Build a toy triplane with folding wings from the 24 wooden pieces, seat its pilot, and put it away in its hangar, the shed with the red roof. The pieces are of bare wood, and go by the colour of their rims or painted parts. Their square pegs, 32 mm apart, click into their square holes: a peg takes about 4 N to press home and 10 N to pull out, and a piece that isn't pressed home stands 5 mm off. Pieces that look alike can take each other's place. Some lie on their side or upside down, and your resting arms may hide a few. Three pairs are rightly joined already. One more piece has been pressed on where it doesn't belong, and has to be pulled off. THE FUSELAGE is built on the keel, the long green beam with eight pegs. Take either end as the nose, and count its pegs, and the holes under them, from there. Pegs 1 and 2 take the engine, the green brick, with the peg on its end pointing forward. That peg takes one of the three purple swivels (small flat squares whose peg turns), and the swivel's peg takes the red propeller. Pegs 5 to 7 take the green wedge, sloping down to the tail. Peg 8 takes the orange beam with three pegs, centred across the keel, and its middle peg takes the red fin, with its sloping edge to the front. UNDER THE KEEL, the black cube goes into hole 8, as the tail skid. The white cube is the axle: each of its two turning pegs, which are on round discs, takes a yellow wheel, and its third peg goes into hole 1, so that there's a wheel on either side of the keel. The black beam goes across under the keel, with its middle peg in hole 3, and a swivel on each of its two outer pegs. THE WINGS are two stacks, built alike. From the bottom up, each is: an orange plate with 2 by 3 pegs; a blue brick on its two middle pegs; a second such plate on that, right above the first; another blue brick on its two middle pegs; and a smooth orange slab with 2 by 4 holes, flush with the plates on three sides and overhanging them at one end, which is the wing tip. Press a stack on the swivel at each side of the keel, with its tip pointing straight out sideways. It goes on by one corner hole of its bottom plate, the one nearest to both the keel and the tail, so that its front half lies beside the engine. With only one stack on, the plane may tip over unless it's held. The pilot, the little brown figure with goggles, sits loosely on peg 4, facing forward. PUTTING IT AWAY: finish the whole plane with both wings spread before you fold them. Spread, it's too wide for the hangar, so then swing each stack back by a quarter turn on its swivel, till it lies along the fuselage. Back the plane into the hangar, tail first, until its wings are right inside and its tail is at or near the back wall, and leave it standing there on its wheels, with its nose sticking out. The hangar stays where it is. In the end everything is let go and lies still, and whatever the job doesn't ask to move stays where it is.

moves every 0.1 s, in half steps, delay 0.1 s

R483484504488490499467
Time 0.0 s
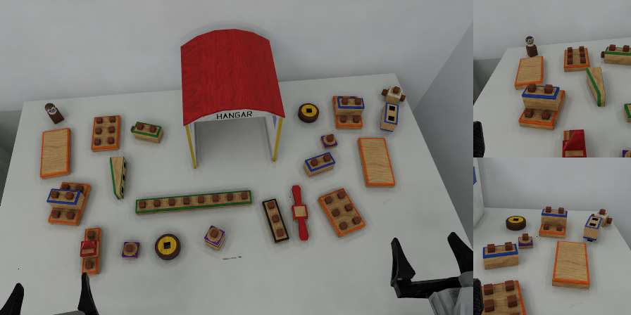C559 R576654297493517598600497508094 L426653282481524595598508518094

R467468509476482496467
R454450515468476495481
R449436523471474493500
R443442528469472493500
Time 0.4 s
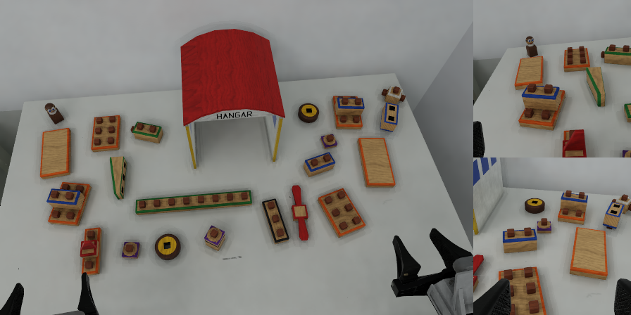C559 R571651298484531594598496518062 L426653282481524595598508518094

R438448532469472491500
R434456535469472489500
R430460539469472489500
R425468540469474487500
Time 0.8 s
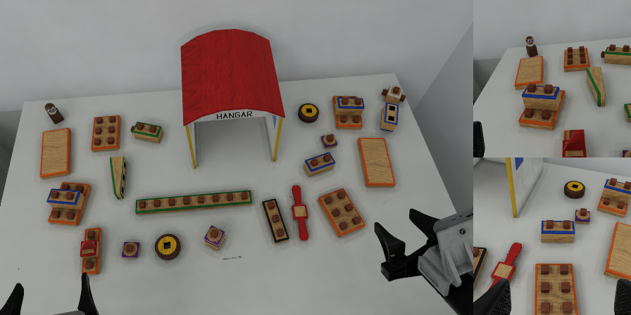C559 R560645303471549582594496535062 L426653282481524595598508518094

R423474540471474485500
R447480529481482490500
R447486527481484490500
R437492526479480486500
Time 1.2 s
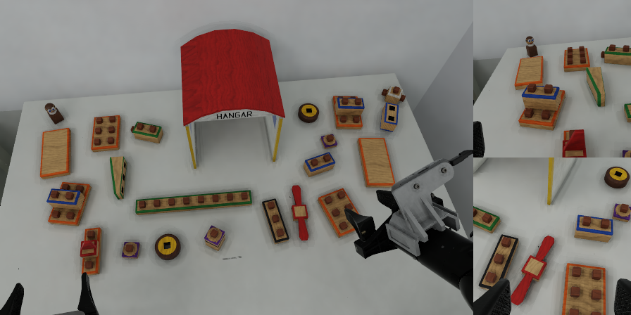C559 R549643309465565568588496548062 L426653282481524595598508518094

R442488520483482490500
R440492520483482490500
R434498519481482488500
R436496515485482488500
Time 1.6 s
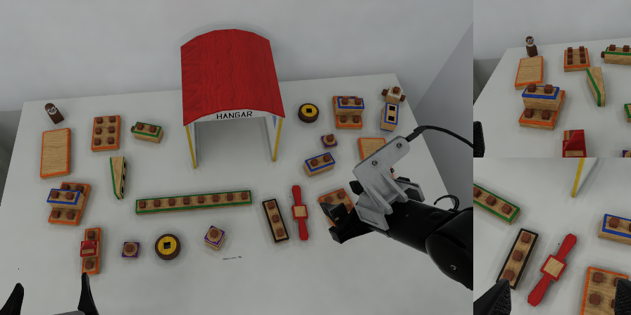C559 R539645313464575556582497557062 L426653282481524595598508518094

R432502511485482488500
R431508509483480486500
R435506507483482486500
R436510501485482486500
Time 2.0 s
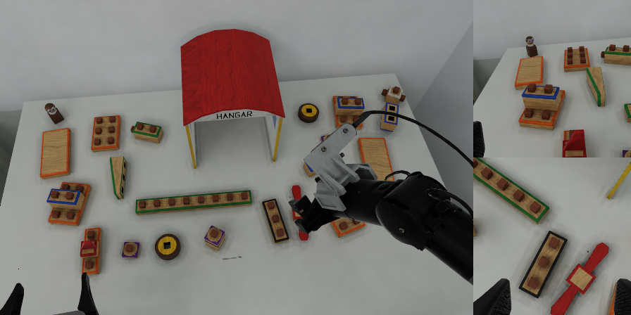C559 R527648316464583543575498566062 L426653282481524595598508518094

R432514497485482486500
R434514495485480486500
R435516491486480484500
R435518485486480484500
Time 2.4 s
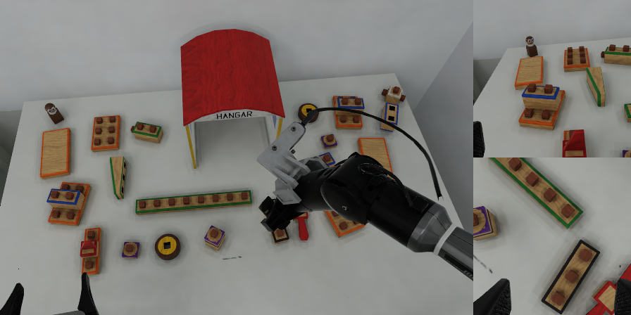C559 R514655317468589532567498574062 L426653282481524595598508518094

R440518482486482484500
R442520476486482484500
R444518474488482485500
R451514473488482485500
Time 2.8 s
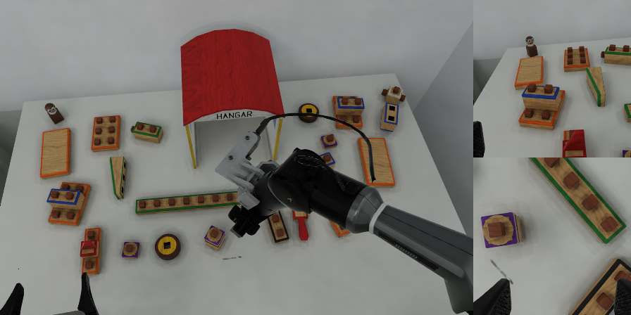C559 R502664316474594520559499581062 L426653282481524595598508518094

R470498477491488489500
R480492476493490491500
R484486476495490493500
R486484476495492493500
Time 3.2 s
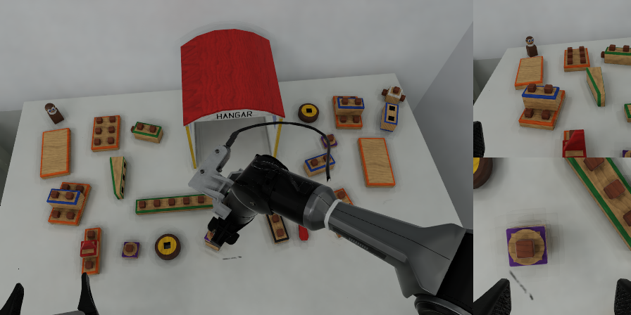C559 R494671314479597514553500585062 L426653282481524595598508518094

R490482477495492493500
R496476479496494496500
R500472482496494496500
R500468482496494496500
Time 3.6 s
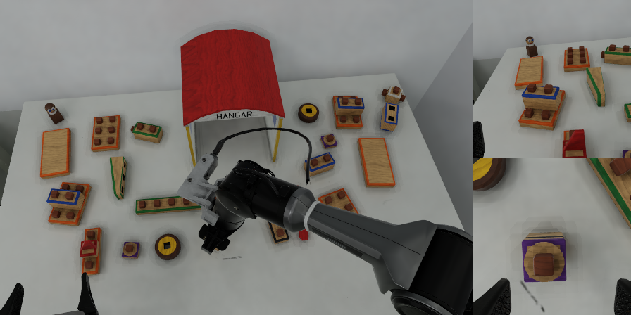C559 R491675312481598511550500587062 L426653282481524595598508518094

R502466482496494496500
R502466482496494496500
R504466482498496498500
R508462485
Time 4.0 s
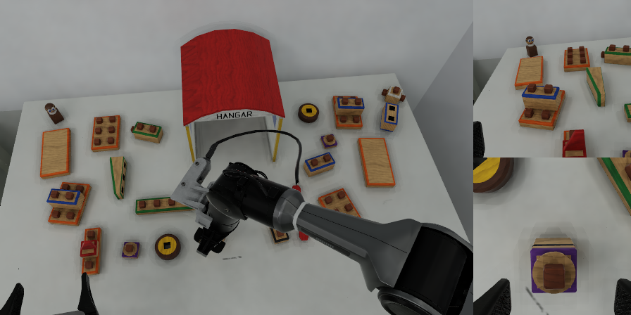C559 R489677311483598509548500588062 L426653282481524595598508518094

R510458485
R511454487
R513454489
R513454489
R513454489
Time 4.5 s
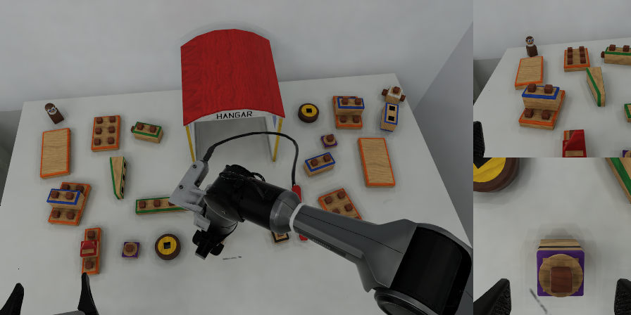C559 R488678310484598508547500588062 L426653282481524595598508518094

R511456491
R507466495
R504480496
R502494496
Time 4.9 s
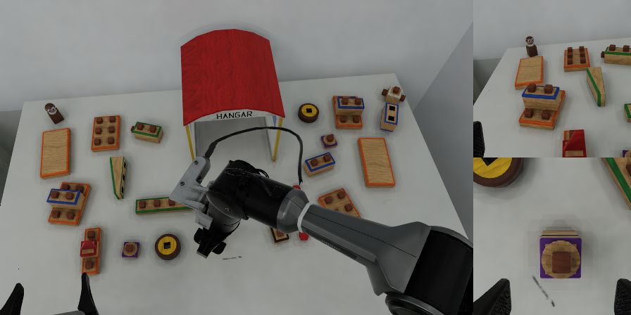C559 R489673310483598508547500588062 L426653282481524595598508518094

hold
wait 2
R498522502
R495536506
R495542506
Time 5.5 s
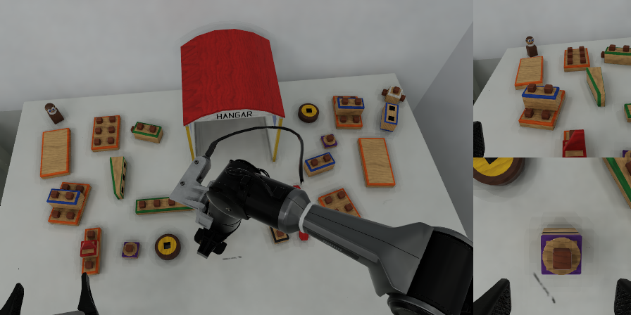C559 R489673309483598509547500588062 L426653282481524595598508518094

R495550506
R498550504
R496546504
R496542502
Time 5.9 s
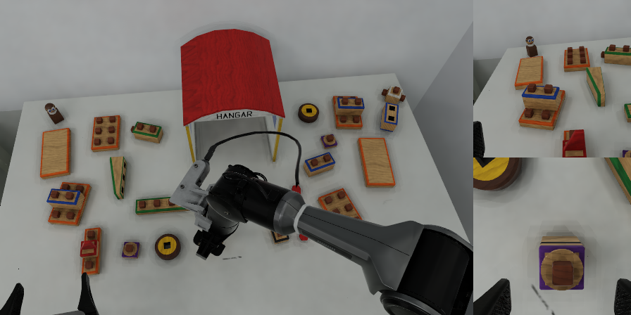C559 R488677310483598509547500588062 L426653282481524595598508518094

R498538502
R500532500
R500532502
R500532502
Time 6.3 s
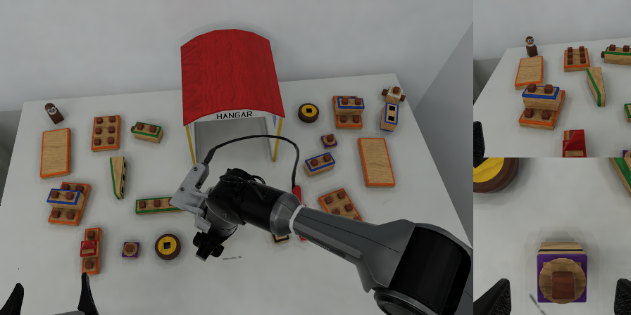C559 R488680310483598509547500588062 L426653282481524595598508518094

R500534502
R500528500
R500524498
R502520498
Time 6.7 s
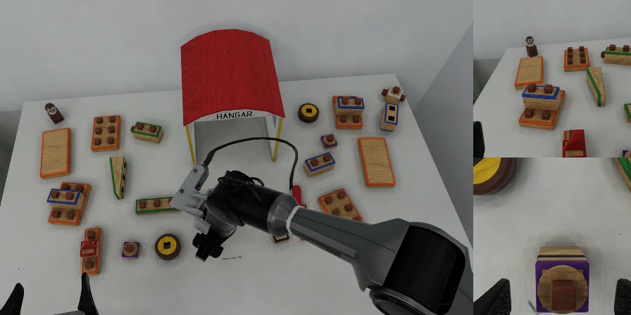C559 R488682311483598509548501588062 L426653282481524595598508518094

R502518500
R502518500
R502518500
R502516498
R502510498
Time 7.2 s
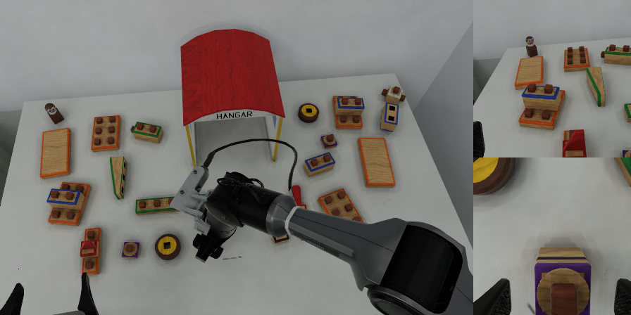C559 R488684311483598508548501588062 L426653282481524595598508518094

hold
hold
hold
R500500500498498498460
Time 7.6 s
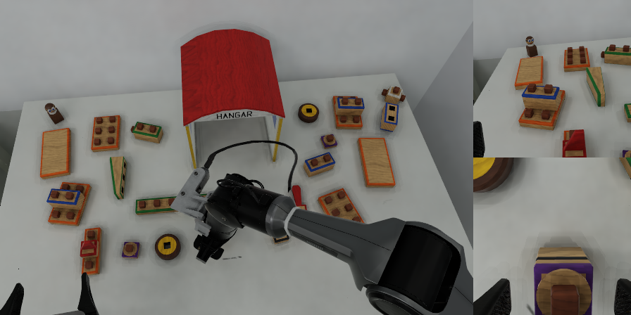C559 R488685310483598508548501588062 L426653282481524595598508518094

R500500500498498498460
R500498500500500500460
R500494500500500500469
R500496500500500500469
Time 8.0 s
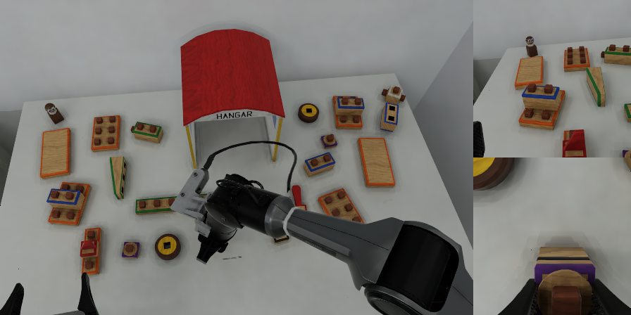C559 R488685310484598508547501588031 L426653282481524595598508518094

R500496502500500500469
R500496500
R498496500
hold
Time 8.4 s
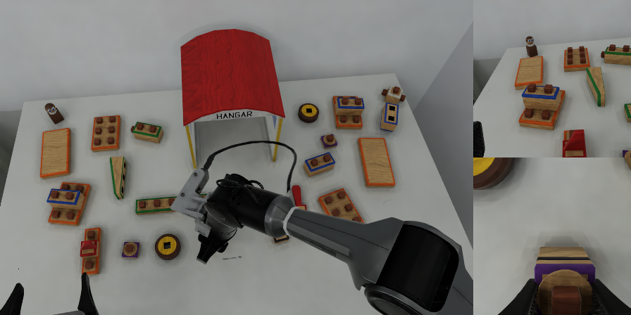C559 R488685310484598508547501588031 L426653282481524595598508518094

hold
hold
hold
R498478504502498502490 L508496503498502484460
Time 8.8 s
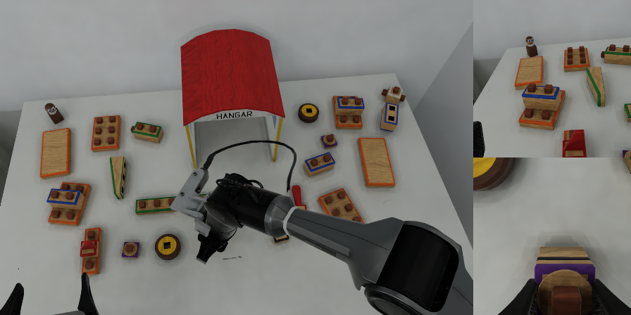C559 R488685310484598508547501588031 L426653282481524595598508518094

R497458506506498505490 L517492506497502470460
R490458515513492509490 L525488509494504457469
R481462524522488516490 L529476511495504453489
R474476534530484521490 L531470513495504449500
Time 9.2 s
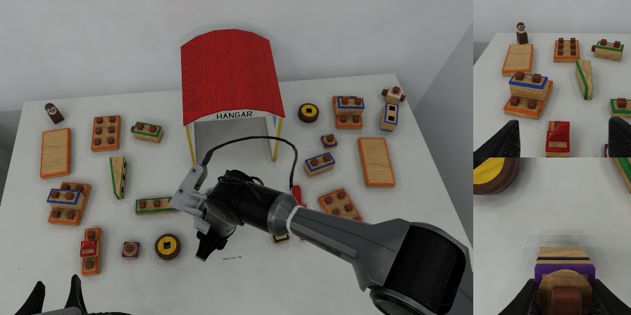C559 R487681311481598510545500589031 L428654282485530594598495517051

R472488539536480524490 L531470513495504449500
R472490537540478524490 L533470513493502449500
R468488535541476526490 L533470513491502451500
R467478531541474528490 L533472513489502451500
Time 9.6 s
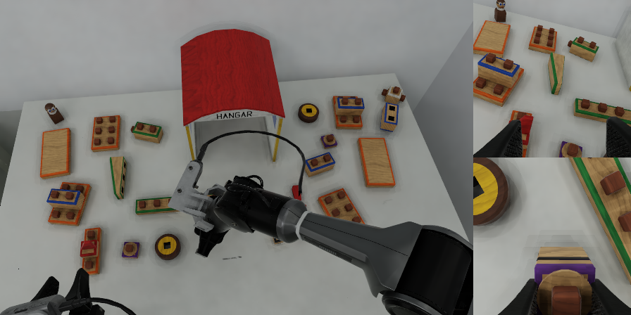C559 R484680316469593522537490592031 L432652283495537593594470518050

R463472526541474530490 L535472514489500451500
R464464520541474530490 L537474516487500450500
R464460516543474533490 L539474516487500450500
R463454508543472533490 L541474514485498452500
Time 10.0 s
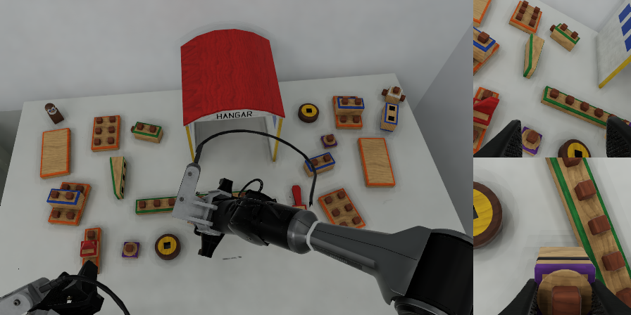C559 R480680319455583533527477594031 L437650285504544590583448522050

R462448502543472535490 L541474514485498452500
R462442496541472534490 L543474515483498452500
R465438490540470536490 L545476515481496454500
R468434481540470538490 L547476513479496454500
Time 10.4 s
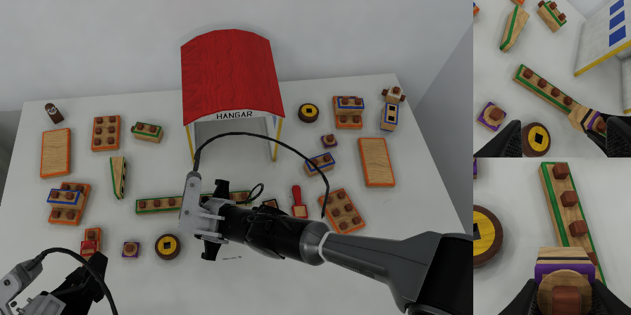C559 R477676319440570540517463591031 L443647287514550585568432529050

R469430473540470540490 L549478513479494454500
R471424467540470540490 L547480513476494457500
R474418463540470542490 L545480511476492459500
R479414454538470544490 L547480511474492461500
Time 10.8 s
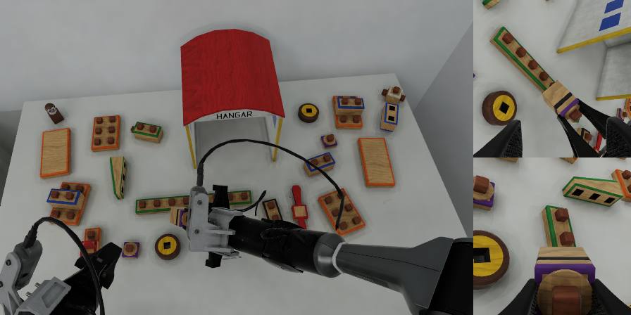C559 R475671315426554540510449586031 L450646289524556579548422541050

R484412446537470546490 L547482511472490461500
R490412443533472546490 L547484509474490463500
R494416445530474543490 L543484509475492467500
R495422451524478541490 L536484506481494474500
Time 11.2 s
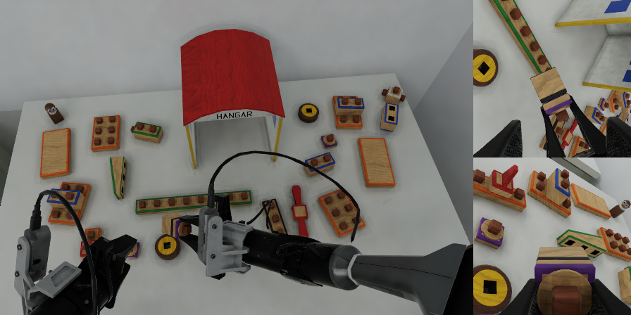C559 R474663307413535535506437578031 L457644291532562572529421555050

R498430458520482536490 L530486503484496480500
R500436464517486532490 L528486501486496482500
R499442470513488530490 L524486501488498485500
R499446474511490527490 L518486500491498489500
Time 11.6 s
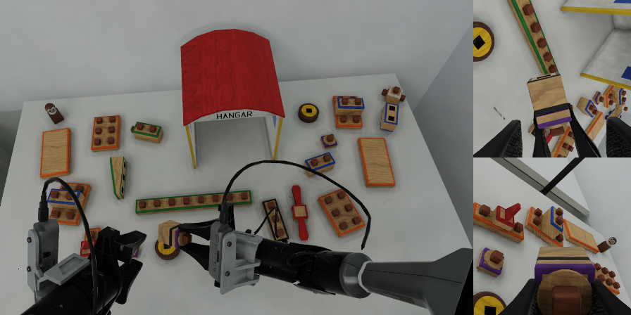C559 R474658302408523530506432573031 L460644292536564568519424562050

R501450476511490527490 L516488498493500491500
R501450476509492525490 L518488498493498489500
R500452478509492525490 L516488498491500491500
R500452478509492525490 L516488500493500491500
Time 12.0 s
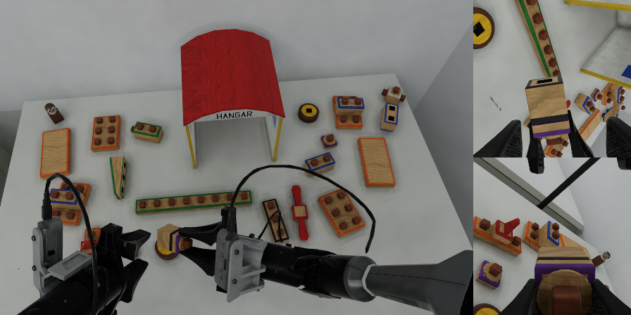C559 R475655299406518528507430571031 L462644292537566566514426566050

R500456482508492523490 L514486499495500493500
R499458486506494521490 L510488497496500496500
R499462490504496521490 L508486497
R499464492504496519490 L506488497
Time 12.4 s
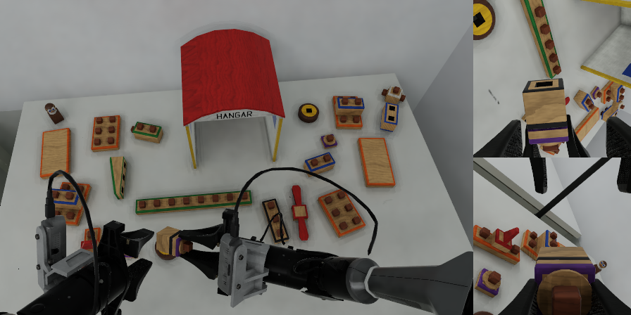C559 R475654298405515526508428569031 L463643292538566564512427568050

R499464492502496518490 L506488499
R497466492502496518490 L506488497
R497468492502496516490 L504490498
R498474496501498514490 L502494498
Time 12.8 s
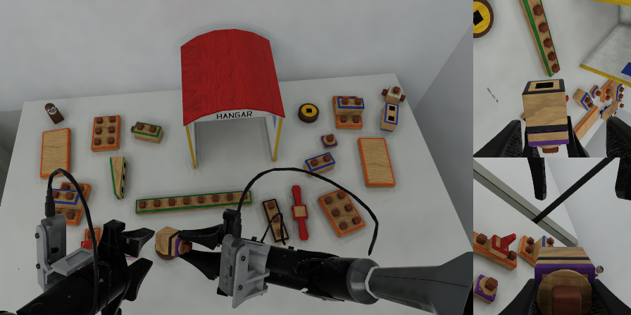C559 R475652297404512525509428569031 L464642292539566564512427568050

R498484498501498510490
R500490498
hold
hold
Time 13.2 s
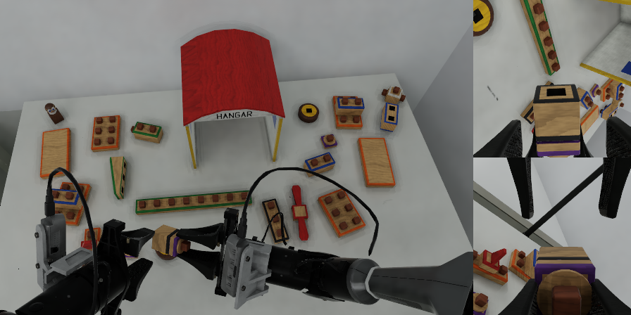C559 R475649296403506524513428568031 L464642292539567564512428568050

R500504502
hold
hold
hold
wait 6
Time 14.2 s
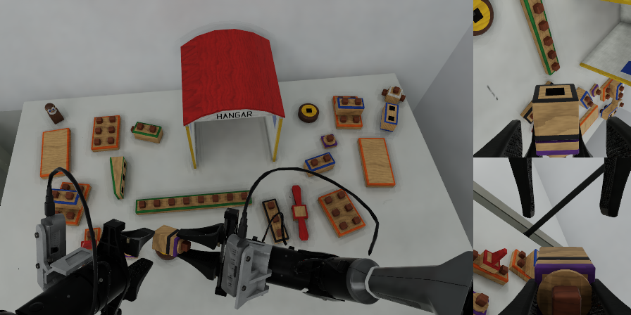C559 R475649296403506524512428568031 L464642292539567564512428568050

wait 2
L509516513500500498511
L514528522500500498511
L516532524502500498506
L514532522
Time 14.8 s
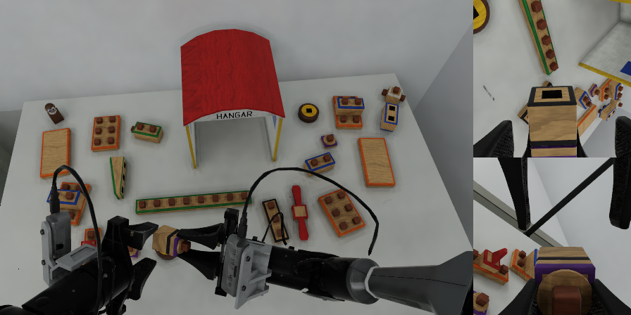C559 R475649296403506524512428568031 L465644294540566564511428568060

L512528519
L510524517
L508522515
L507518513
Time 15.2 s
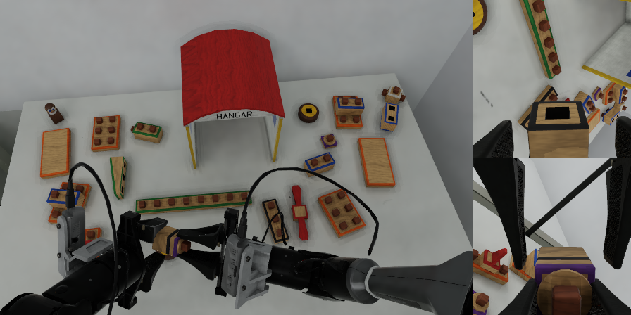C559 R475649296403506524512428568031 L468648298540567563511428569060

L505514507
L503514506
L503516506
L503516506
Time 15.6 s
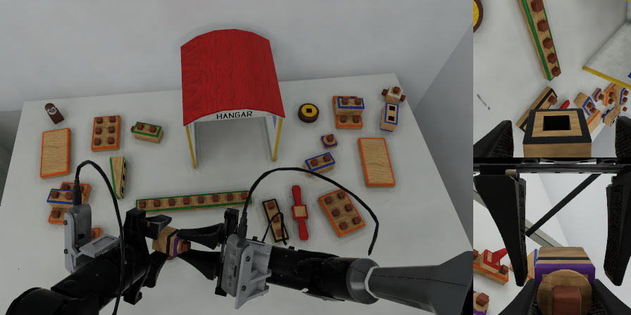C559 R475649296403506524512428568031 L469650299540567563511428569060

L502512504
L500508502
L500506498
L498506498
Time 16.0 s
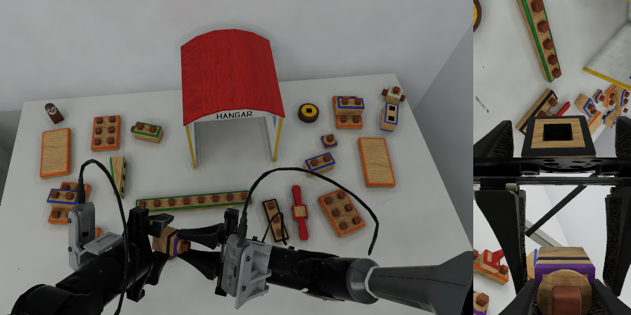C559 R475649296403506524512428568031 L469651300540567563511428569060

L498506498
L496506498
L498504498
hold
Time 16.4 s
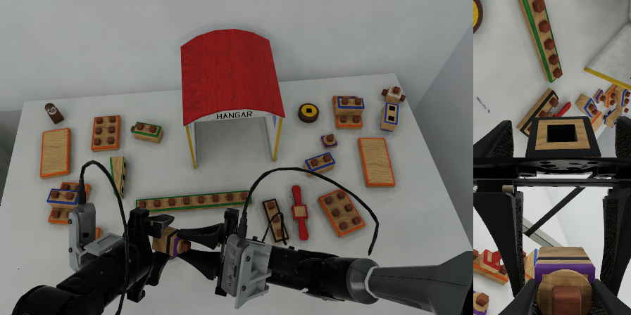C559 R475649296403506524512428568031 L469652300540567563511428569060

hold
hold
L500498500500500500460
L500498500500500500460
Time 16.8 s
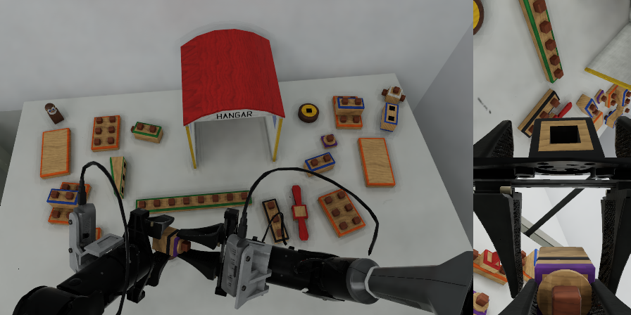C559 R475649296403506524512428568031 L469652300540567563511428569053

L500498500500500500460
L500498500500500500469
L500498500500500500469
L500498500500500500469
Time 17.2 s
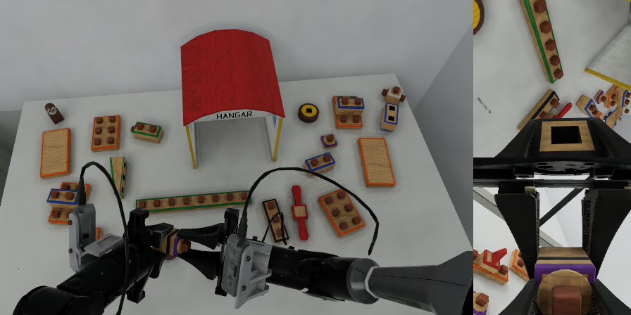C559 R475649297403506524512428568031 L469652300540567563511428569031

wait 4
R500500498 L496500502
R502498496 L494500503502500502490
R502498496 L491502505
R502498496 L489502505502498504490
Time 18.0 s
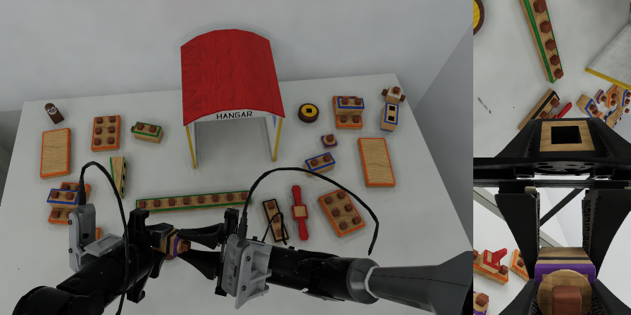C559 R475649297403506524512428568031 L469652300540567563511428569031

R505498494 L487504505
R505498494 L485504506502496504490
R505498494 L485504506501496506490
R507498493 L483504508502496504490
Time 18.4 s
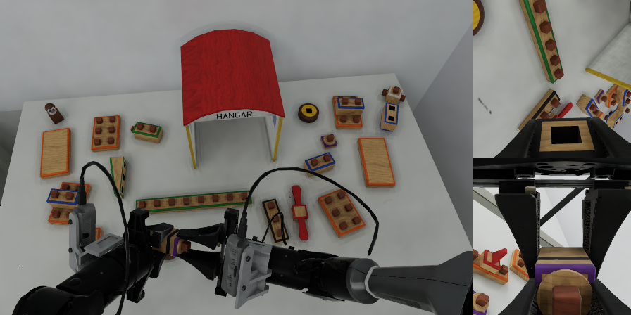C559 R475649296403506524512428568031 L469652300539567563512428569031

R507496493 L485504508
R507496495 L485504508
R507496495 L485504508
R507498495 L485504508
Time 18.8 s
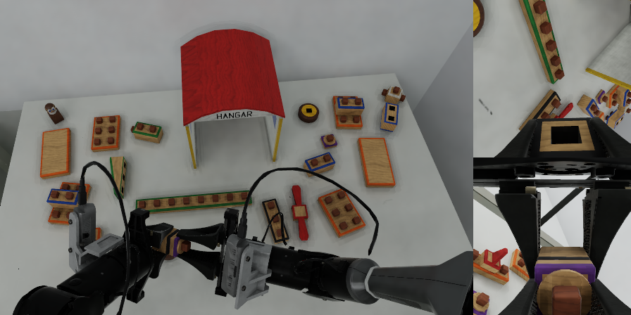C559 R475649296403506524512428568031 L469652300539567563512428569031

R507496493 L485504508
R507496495 L485504508
R507498495 L485504508
R507496495 L485504508
R507496493500500502490 L481504508502496504490
R507494491 L479506510502494504490
R509492491 L477506512504494504490
R509492491500498504490 L475506511502492504490
R509492491 L475506511501494506490
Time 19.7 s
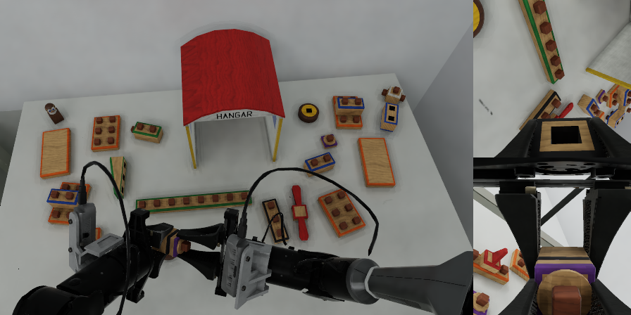C559 R475649296403506524512428568031 L469652300539567563513428568031

R509492491 L475506511502492504490
R509492491 L475506511502492504490
R509492491 L477506512502492504490
R509492491 L477506512502492504490
R509492491 L477506512502492504490
R509492491 L477506512502494504490
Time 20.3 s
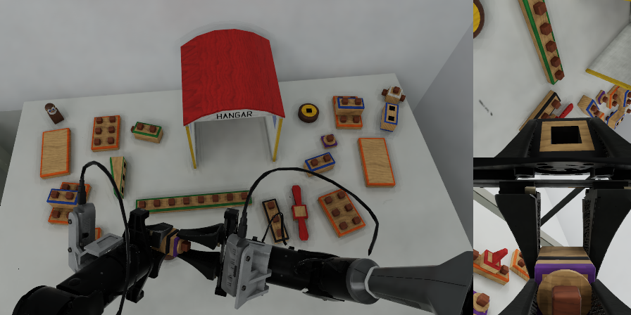C559 R475649296403506524513428569031 L468652300538567564512428568031

R507492491 L487504507
R505494494 L498504502
L502504500
L502504500
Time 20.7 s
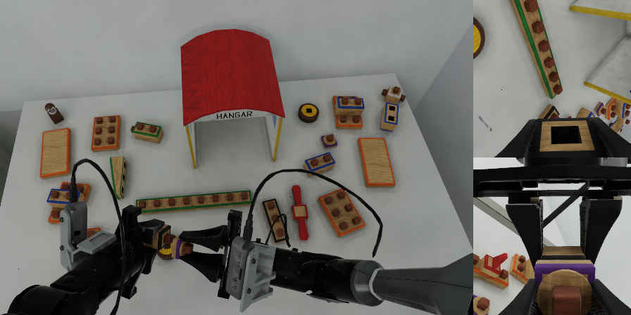C559 R476648295403504523513428569031 L465652302535567565513427568031

hold
hold
hold
hold
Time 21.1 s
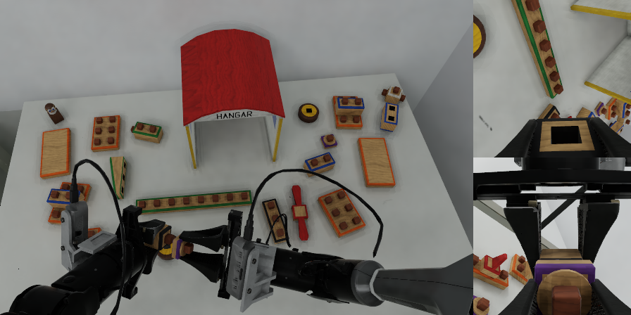C559 R476648295403504523513428569031 L465653302536567565512428568031

L484528496491500511490
L469554493482502520490
L469552491482502520490
L463558484475504524490
